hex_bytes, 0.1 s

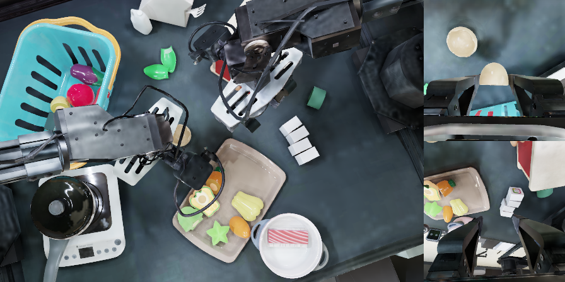R 85 551 143, 17 97 -15, 71 -2 71, 44. L -120 641 107, -14 99 10, -52 1 -85, 38. Camera 707, 0 99 17, 100 0 0

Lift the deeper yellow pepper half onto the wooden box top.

7D075F8617F67FF7D544C8268A37A98177FD89AFFF
